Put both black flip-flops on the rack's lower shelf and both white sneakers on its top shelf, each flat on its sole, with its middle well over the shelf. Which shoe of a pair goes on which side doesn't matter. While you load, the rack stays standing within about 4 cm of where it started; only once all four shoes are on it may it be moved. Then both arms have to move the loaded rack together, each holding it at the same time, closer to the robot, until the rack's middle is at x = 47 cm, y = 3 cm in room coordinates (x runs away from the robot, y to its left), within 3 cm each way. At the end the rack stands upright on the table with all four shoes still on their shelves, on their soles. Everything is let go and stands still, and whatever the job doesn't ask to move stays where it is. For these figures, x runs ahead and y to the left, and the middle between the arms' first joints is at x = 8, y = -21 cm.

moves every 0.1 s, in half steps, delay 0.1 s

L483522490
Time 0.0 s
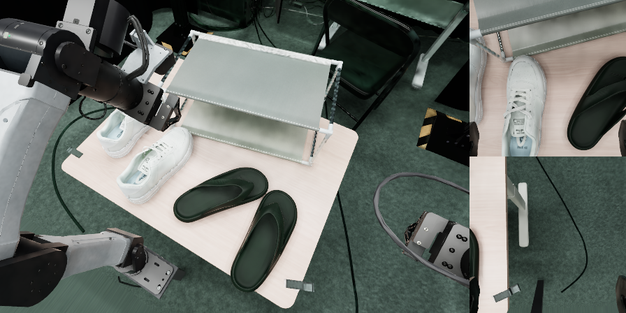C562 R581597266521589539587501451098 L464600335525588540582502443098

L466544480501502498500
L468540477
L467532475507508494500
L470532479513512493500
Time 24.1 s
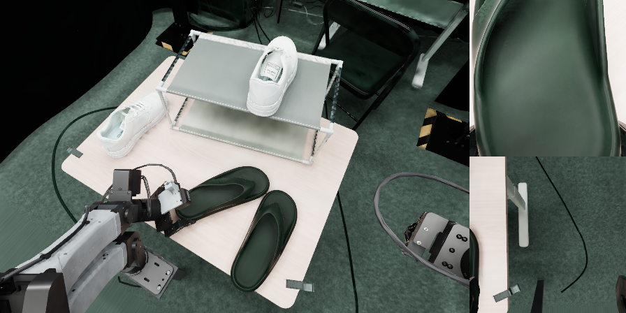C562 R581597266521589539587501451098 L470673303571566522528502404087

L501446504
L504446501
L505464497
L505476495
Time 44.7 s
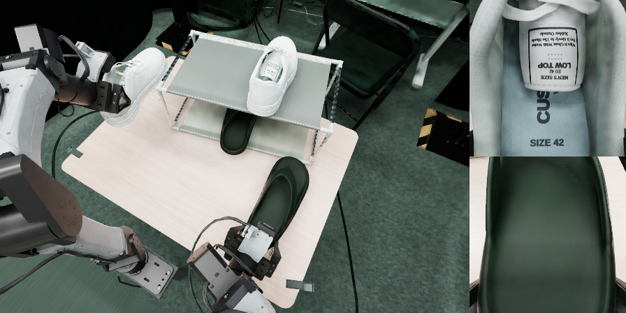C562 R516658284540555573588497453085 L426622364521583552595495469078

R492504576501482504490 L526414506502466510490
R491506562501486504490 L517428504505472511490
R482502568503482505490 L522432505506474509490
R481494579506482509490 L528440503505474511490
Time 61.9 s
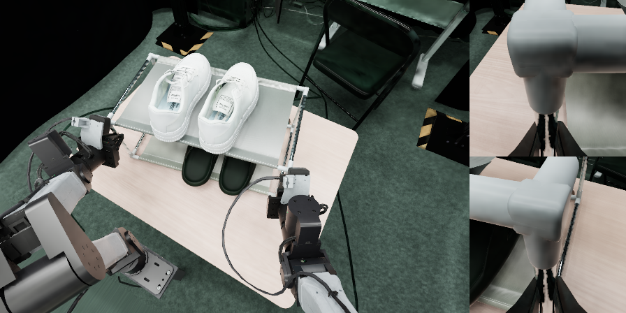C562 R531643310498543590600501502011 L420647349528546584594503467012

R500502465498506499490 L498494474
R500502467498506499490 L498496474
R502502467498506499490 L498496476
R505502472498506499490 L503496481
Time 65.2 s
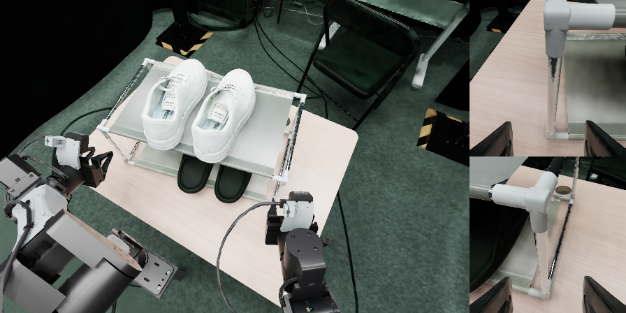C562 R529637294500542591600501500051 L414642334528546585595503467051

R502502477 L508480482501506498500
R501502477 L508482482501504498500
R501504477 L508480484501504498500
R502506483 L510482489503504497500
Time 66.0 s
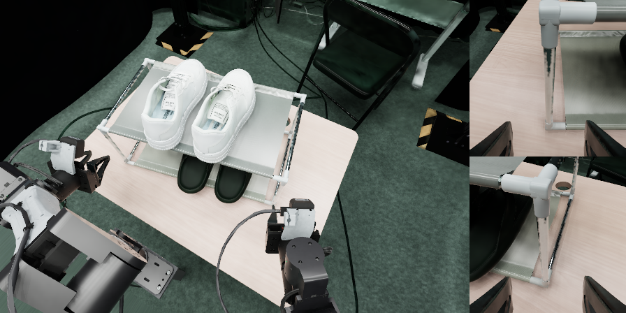C562 R529636291500543590600500500051 L414641331528546584594503467051

R503506495 L506486499
R503506495 L506488500
L504490501
L504496499
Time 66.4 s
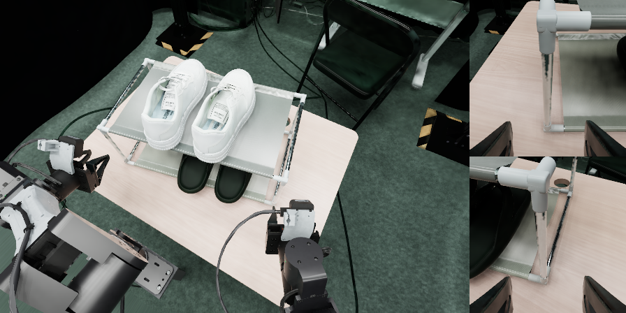C562 R529637290501544590600500499051 L414639331529544585594503466051

hold
hold
hold
hold
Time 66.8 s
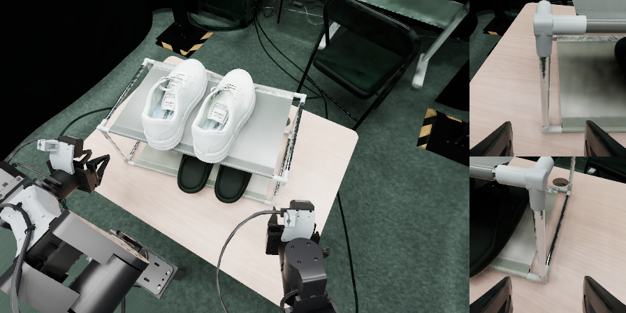C562 R529637290501544590600500499051 L414639331530544585594502466051

hold
hold
hold
hold
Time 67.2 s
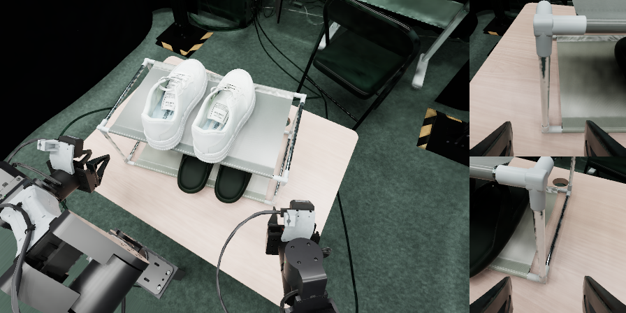C562 R529637290501544590600500499051 L415639331530544585594502466051

hold
hold
hold
hold
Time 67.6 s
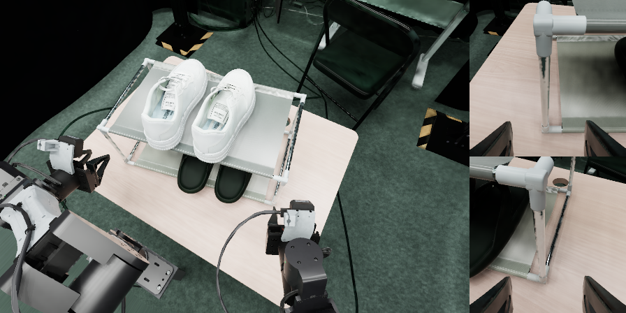C562 R529637290501544590600500499051 L415639331530544585594502466051

hold
hold
hold
hold
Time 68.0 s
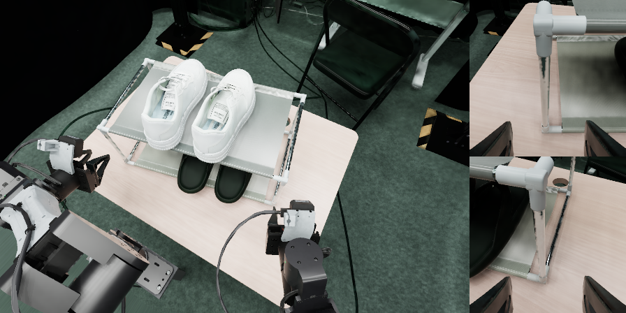C562 R529637290501544590600500499051 L415639331530544585594502466051

done
